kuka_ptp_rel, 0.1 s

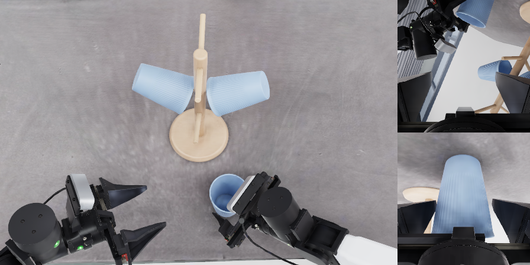R joints 52 62 19 4 2 0, 192 -71 67, 49 59 -64, -77 64 0, 86. L joints -39 26 20 -7 27 -16, 147 83 210, 37 -90 -20, 81 43 -40, 87. Camera -3 1 850, 41 -1 -91, -3 -100 0

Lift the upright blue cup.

R: PTP_REL {A1 0.08, A2 -0.08, A3 0.04, A4 -0.16, A5 0.06, A6 -0.11}
R: GRIP(45.1)
L: GRIP(87.0)
